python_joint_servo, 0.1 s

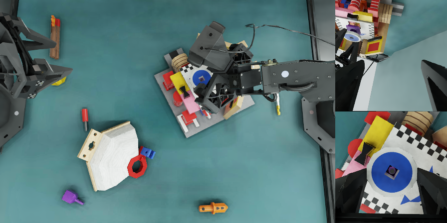R joints 0 -7 32 -25 40 47, 58 -87 135, 27 41 -87, 84 -54 1, 53. L joints -1 -43 36 18 61 138, 47 206 280, 23 -58 -78, 83 54 -15, 62. Camera -158 14 784, 21 -3 -98, 0 -100 3
right.servo_j([-0.003, -0.115, 0.558, -0.441, 0.700, 0.817])
right.gripper.move(0.053)
left.servo_j([-0.015, -0.743, 0.624, 0.315, 1.065, 2.415])
left.gripper.move(0.062)

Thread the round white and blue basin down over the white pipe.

right.servo_j([0.004, -0.107, 0.568, -0.454, 0.692, 0.830])
right.gripper.move(0.012)
left.gripper.move(0.061)
